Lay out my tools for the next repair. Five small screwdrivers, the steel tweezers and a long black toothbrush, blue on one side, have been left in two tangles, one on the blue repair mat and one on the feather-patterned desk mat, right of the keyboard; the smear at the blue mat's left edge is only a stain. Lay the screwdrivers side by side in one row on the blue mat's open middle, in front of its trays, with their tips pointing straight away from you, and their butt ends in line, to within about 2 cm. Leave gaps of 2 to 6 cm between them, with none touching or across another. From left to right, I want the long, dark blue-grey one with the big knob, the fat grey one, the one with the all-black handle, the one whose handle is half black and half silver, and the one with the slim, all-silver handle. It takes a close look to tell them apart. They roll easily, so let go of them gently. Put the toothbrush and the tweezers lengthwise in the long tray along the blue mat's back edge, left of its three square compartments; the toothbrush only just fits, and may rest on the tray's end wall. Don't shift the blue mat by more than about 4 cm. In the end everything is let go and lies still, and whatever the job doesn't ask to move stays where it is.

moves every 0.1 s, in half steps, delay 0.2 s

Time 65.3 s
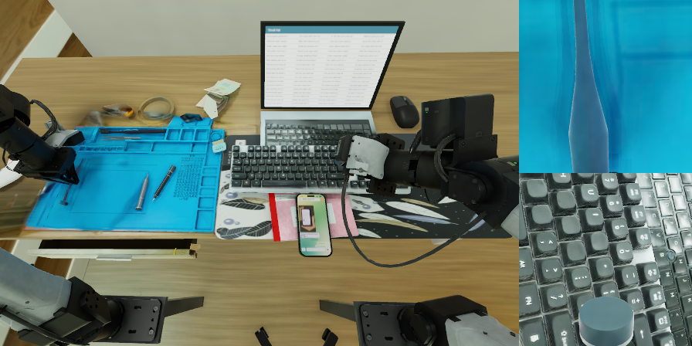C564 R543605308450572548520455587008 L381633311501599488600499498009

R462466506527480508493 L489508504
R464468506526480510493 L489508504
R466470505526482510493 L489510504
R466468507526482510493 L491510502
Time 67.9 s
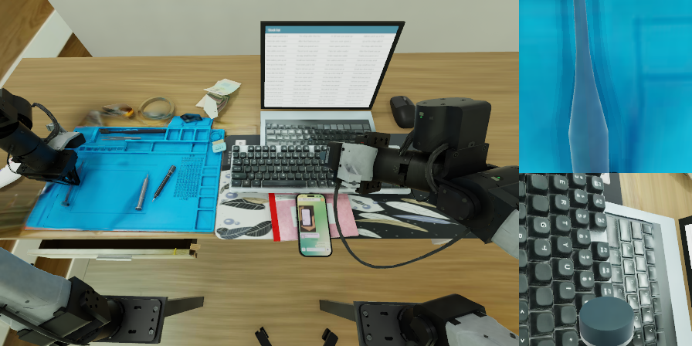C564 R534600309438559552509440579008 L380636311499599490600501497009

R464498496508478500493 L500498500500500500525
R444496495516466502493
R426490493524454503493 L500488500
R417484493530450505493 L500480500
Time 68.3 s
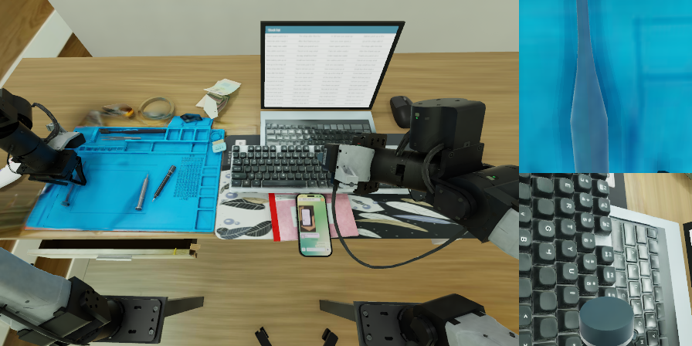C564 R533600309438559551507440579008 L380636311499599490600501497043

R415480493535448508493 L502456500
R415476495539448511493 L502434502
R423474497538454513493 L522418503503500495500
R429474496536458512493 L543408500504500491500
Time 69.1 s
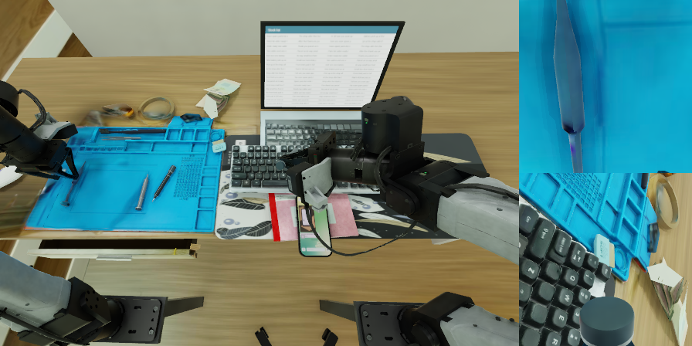C564 R510600306417546533480421558008 L383624311503599488600496497043

R458480496526476512493 L580452498506496475500
R458480496528478513493 L580452498506494475500
R456478496530476513493 L585450497506494473500
R448484492532474513493 L599444498507494469500
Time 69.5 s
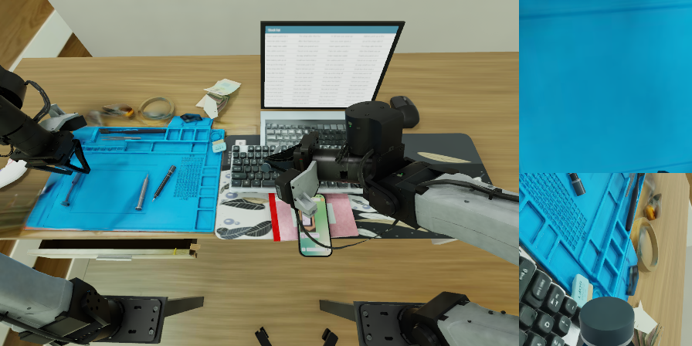C564 R503599306412539528477414546008 L395619311515598489599485497043

R461490493523478509493 L582450498508496475500
R460486495526480512493 L583452496506496473500
R458482496529480515493 L587452495505494470500
R450482495533478516493 L602448495504496466500
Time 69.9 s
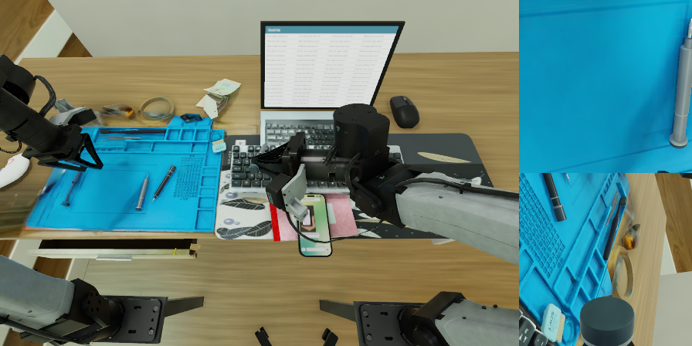C564 R496599305408532523477409535008 L406614311525596490597474497043

R462484495526482512493 L581454494504496474500
R462480495527482514493 L584452492504494472500
R459476499529482515493 L588450491505494470500
R453480498533482516493 L600446492504494466500
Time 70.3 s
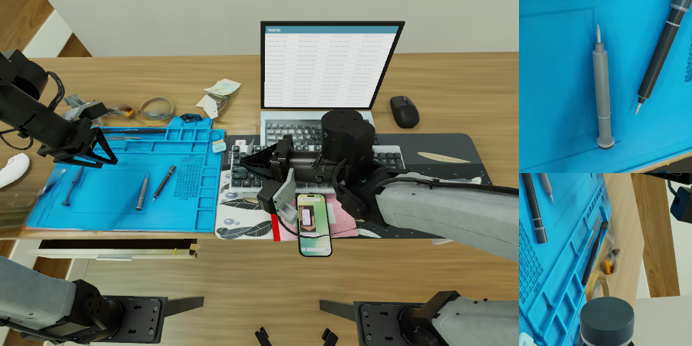C564 R491599304405525519479405524008 L417610311536593491593464497043

R463478500527486514493 L582454490502496472500
R473474502524488514493 L582454490503494470500
R479472503522490511493 L587452489503494470500
R477476503520490511493 L601446488504494466500
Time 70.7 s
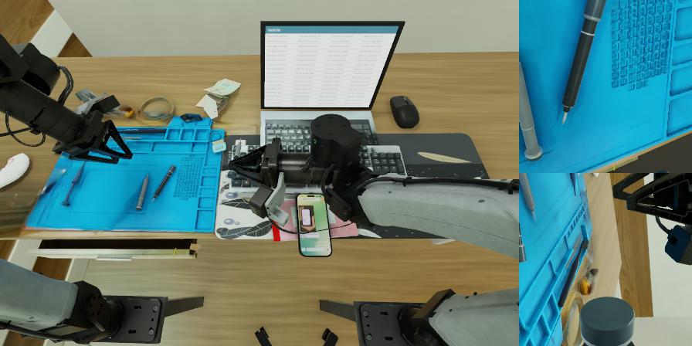C564 R485599303403519515483402513008 L428606312546588492589454497043

R481484502515492507493 L582454490504496472500
R485488501511494505493 L581454494503496470500
R491490502509496504493 L583452496503494468500
R493490505507496504493 L597448498506494464500
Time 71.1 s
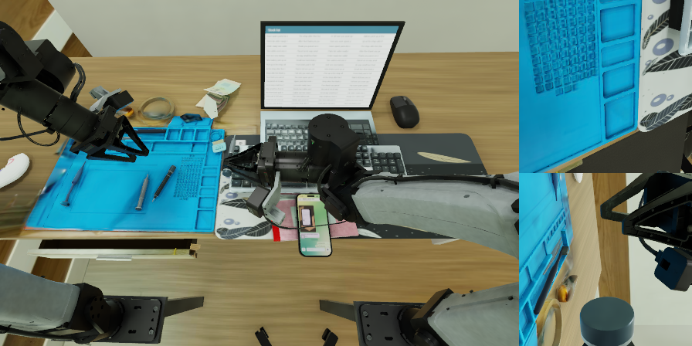C564 R483597303402515513486401507008 L439602311555583492583444498043

R493490505507496504493 L579454496507496471500
R493494505506496501493 L579450497507496469500
R495496503506498501493 L582448500506494466500
R498496502 L595444499507494463500
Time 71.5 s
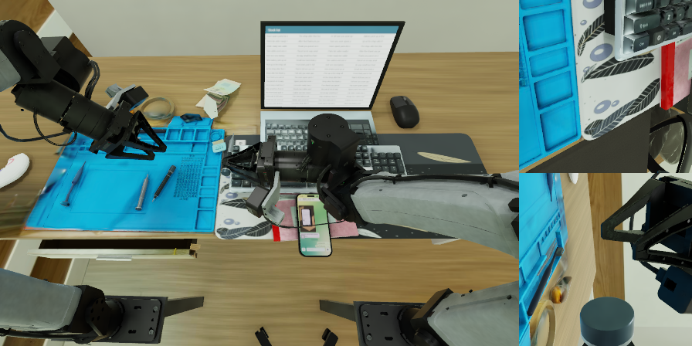C564 R483596303402513513487401505008 L450598310564576493576436499043

L577450497507496469500
L579456497507496471500
L586464501507496471500
L588470502507496471500
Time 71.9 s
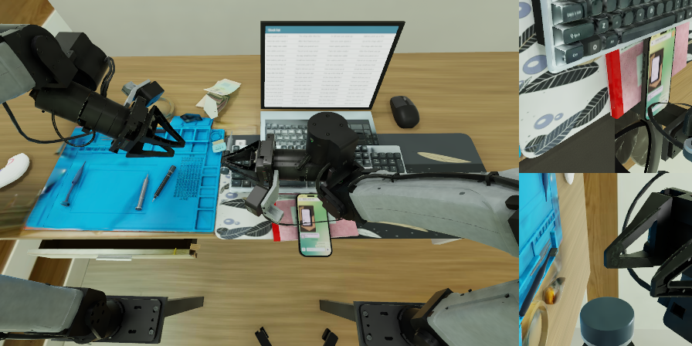C564 R482595303402513512488401503008 L461594310572569494569427500043

L588478500508498475500
L575484505509496479500
L564488506508496481500
L550484507510498484500
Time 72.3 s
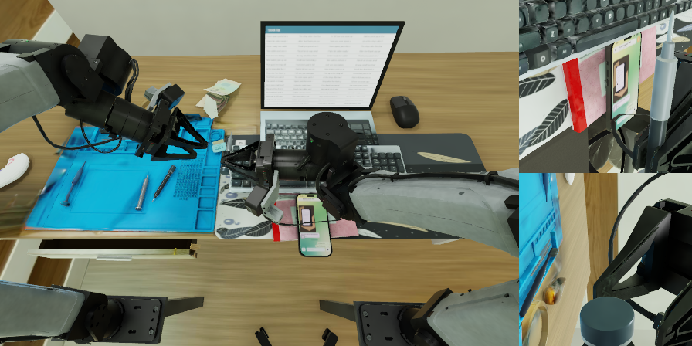C564 R482595303402513512488401503008 L472595309577563494563423501043

L541482507509498486500
L537482507509500488500
L534484502509502488500
L531486499509502490500
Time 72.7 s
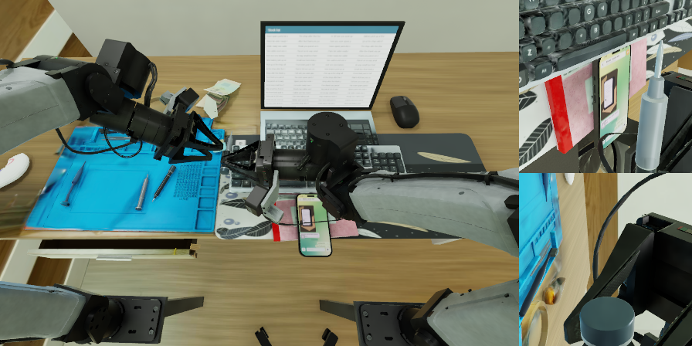C564 R482595303402513512488401503008 L478598310579561496561421502043

L527488498507502489500
L527490498506502491500
L527490498506502491500
L525490500506502491500
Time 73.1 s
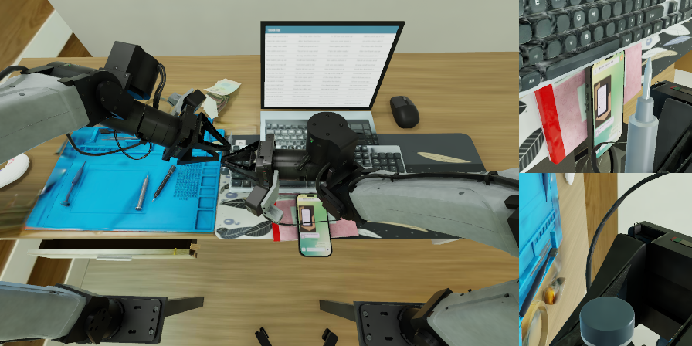C564 R482595303402513512488401503008 L482599310580560496560420501043

L519490498506502493500
L515488499506502493500
L511488498506502493500
L511488498506502493500
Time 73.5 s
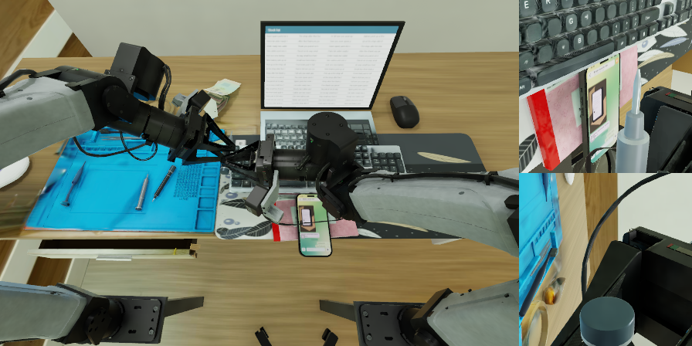C564 R482595303402513512488401503008 L484599310580560497560420501043

L509488496506502493500
L509488496505502495500
L509486496505502495500
L507484497505502495500
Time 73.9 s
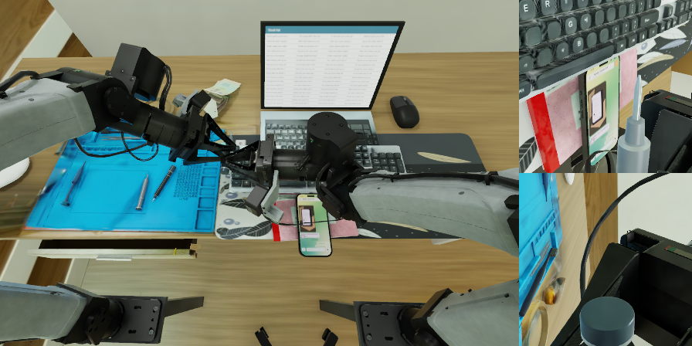C564 R482595303402513512488401503008 L484599310580559497559420501043

L505486497503502495500
L502490498
L500494498
hold
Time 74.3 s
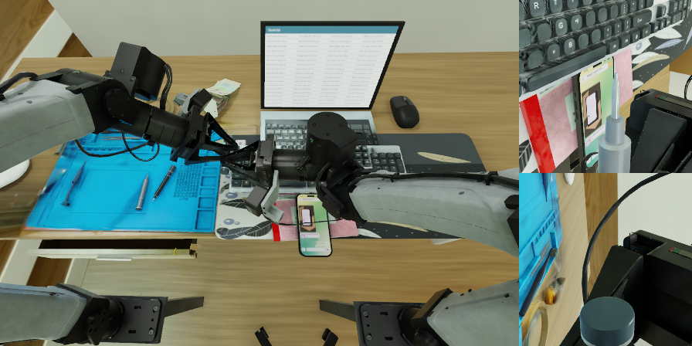C564 R482595303402513512488401503008 L485598310581558498558419499043

hold
hold
hold
L498500500500500500460
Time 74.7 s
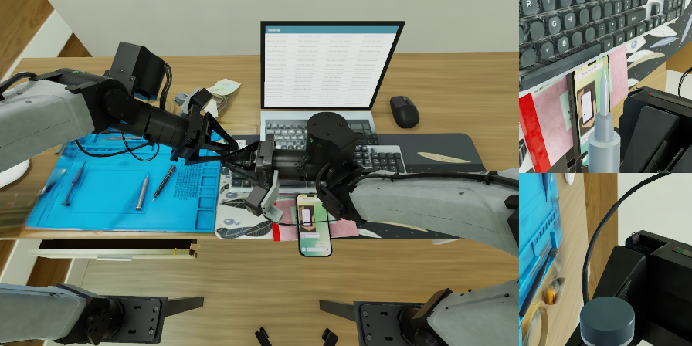C564 R482595303402513512488401503008 L485598310582557497557418499043

L500500500500500500460
L500500498500500500478
L498504500500500502492
L498504500500498502492
